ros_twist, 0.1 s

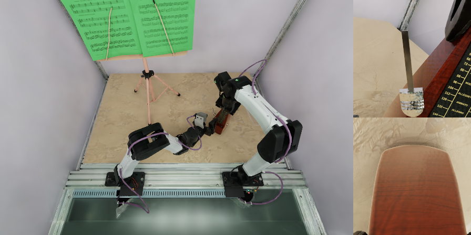R 322 -230 182, 22 -22 -95, -65 -76 3, 48. L 292 -150 139, 76 -65 0, -59 -68 42, 59. Camera -111 26 845, 50 1 -87, 0 -100 -1

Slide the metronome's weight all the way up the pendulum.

right_twist: {linear: {x: 0.000, y: 0.000, z: 0.000}, angular: {x: 0.00, y: 0.00, z: 0.00}}
right_gripper: {position: 0.039}
left_twist: {linear: {x: 0.030, y: -0.039, z: 0.001}, angular: {x: 0.02, y: -0.02, z: -0.01}}
left_gripper: {position: 0.058}
